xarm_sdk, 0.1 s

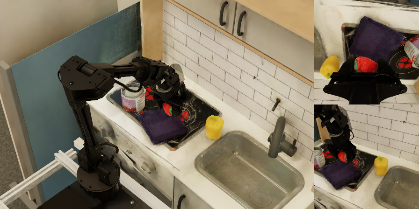R 261 31 152, 25 2 -97, -8 100 0, 40. Camera -429 -626 1103, 50 51 -70, 71 -70 0
arm.set_servo_cartesian([261.2, 31.2, 152.1, 179.8, 14.3, -175.4])
arm.set_gripper_position(665)

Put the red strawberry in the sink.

arm.set_servo_cartesian([258.7, -6.6, 148.1, 179.7, 14.7, -179.2])
arm.set_gripper_position(0)
